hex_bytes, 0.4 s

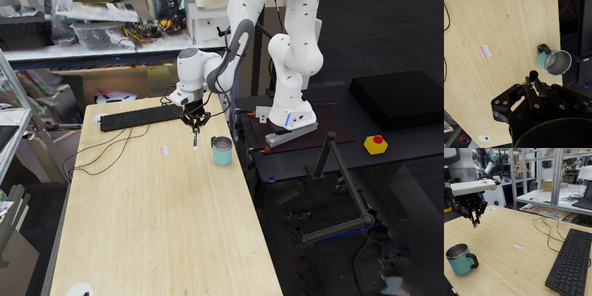R -107 846 945, 3 100 -3, 100 -3 -9, 16. Camera 1050, 0 71 70, 100 0 0

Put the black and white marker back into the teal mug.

93F9EA7EC81CA12887FFD
